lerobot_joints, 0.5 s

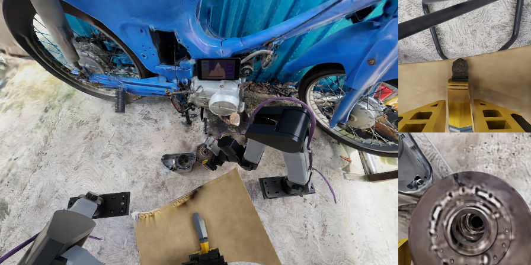R joints 54 127 24 55 -3 0, 192 -81 56, 34 57 -75, 83 -56 -4, 91. L joints -119 118 106 -78 -13 55, -158 -2 283, 21 -11 -97, -9 99 -13, 19. Camera -31 29 810, 41 -9 -91, -10 -99 5
{"right_j1.pos": 53.8, "right_j2.pos": 127.2, "right_j3.pos": 23.8, "right_j4.pos": 54.7, "right_j5.pos": -3.3, "right_j6.pos": 0.1, "right_grip.pos": 98, "left_j1.pos": -118.8, "left_j2.pos": 117.9, "left_j3.pos": 105.7, "left_j4.pos": -78.2, "left_j5.pos": -13.1, "left_j6.pos": 55.1, "left_grip.pos": 20}

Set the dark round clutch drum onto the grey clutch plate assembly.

{"right_j1.pos": 54.1, "right_j2.pos": 128.0, "right_j3.pos": 23.9, "right_j4.pos": 56.6, "right_j5.pos": -0.1, "right_j6.pos": 0.4, "right_grip.pos": 55, "left_j1.pos": -118.4, "left_j2.pos": 118.4, "left_j3.pos": 105.7, "left_j4.pos": -77.6, "left_j5.pos": -12.3, "left_j6.pos": 54.0, "left_grip.pos": 0}
